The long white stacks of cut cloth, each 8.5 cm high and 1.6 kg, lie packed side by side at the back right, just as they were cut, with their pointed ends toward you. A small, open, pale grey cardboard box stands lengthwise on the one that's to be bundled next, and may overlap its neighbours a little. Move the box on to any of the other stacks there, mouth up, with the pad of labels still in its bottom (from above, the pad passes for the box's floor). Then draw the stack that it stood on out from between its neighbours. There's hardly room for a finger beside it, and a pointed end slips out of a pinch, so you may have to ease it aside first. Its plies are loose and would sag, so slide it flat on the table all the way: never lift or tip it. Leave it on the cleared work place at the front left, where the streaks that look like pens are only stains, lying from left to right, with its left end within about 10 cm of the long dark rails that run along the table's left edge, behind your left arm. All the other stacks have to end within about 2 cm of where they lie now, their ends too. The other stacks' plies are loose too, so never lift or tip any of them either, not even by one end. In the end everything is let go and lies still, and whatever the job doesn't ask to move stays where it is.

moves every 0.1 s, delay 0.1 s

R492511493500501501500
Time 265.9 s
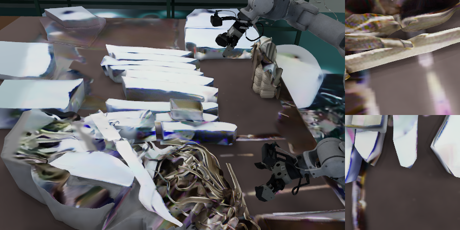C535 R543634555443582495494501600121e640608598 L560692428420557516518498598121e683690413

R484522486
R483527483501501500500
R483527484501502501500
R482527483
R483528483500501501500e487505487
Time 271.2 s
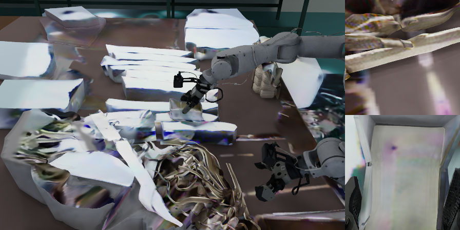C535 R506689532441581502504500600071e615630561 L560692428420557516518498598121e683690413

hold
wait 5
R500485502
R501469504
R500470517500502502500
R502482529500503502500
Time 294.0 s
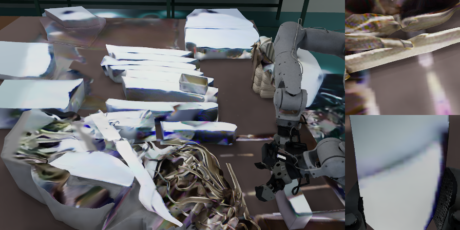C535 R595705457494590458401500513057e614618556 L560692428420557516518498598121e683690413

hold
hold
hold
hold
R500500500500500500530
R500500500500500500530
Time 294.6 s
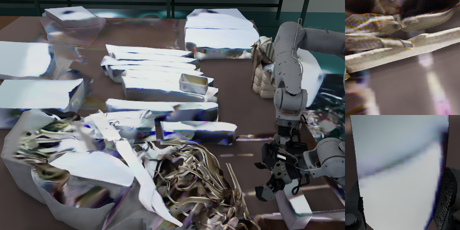C535 R595704457494590457401500513058e614618555 L560692428420557516518498598121e683690413

R500501501500500500524
R502508507502500499507
R502506506
R501504504
R501502502
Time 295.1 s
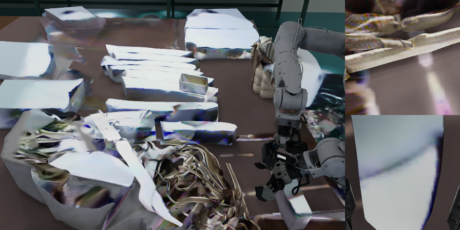C535 R595704456494590456401500513085e614618556 L560692428420557516518498598121e683690413

R501490506
R502477510
R501468513
R501467515
R502467521
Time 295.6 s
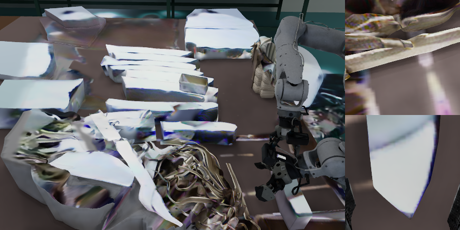C535 R596696461495590457401500513085e616613561 L560692428420557516518498598121e683690413

R503466526
R502466529
R502466528
R501480516
R499492505
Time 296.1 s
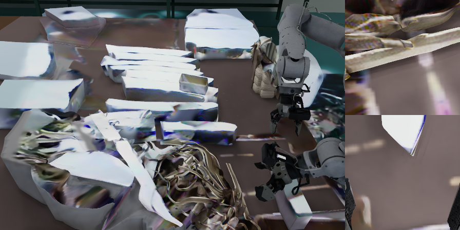C535 R597680473494590457401500513085e622605574 L560692428420557516518498598121e683690413

hold
hold
hold
hold
hold
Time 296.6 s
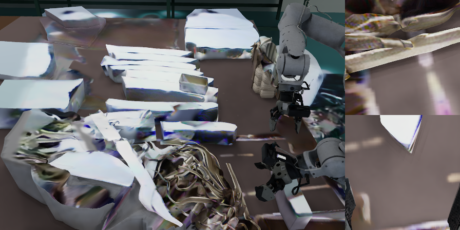C535 R597679474494590457401500513085e623605575 L560692428420557516518498598121e683690413

hold
hold
hold
hold
hold
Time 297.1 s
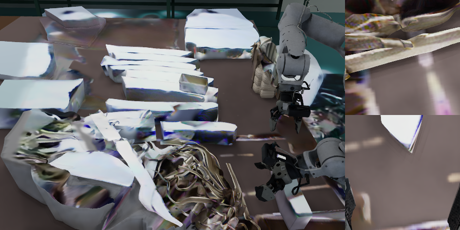C535 R597679474494590457401500513085e623605575 L560692428420557516518498598121e683690413

hold
hold
hold
hold
hold
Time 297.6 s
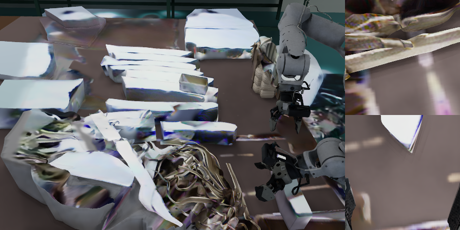C535 R597679474494590457401500513085e623605575 L560692428420557516518498598121e683690413

done
